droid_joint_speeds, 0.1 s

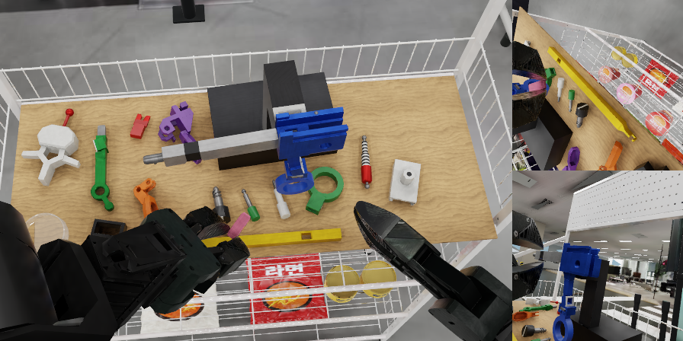R joints -14 -61 62 -112 -127 -13 28, 456 -93 190, 71 69 9, 18 -6 -98, 15. L joints -69 48 -84 -115 -93 -50 -24, 466 53 125, 43 -41 -80, 78 62 10, 11. Camera 239 38 774, 43 -3 -90, -8 -100 0

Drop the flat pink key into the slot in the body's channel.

[-0.15, -0.18, 0.01, 0.25, 0.12, 0.46, 0.29, 0.85, -0.08, -0.04, -0.04, -0.25, -0.27, 0.00, 0.17, 1.00]
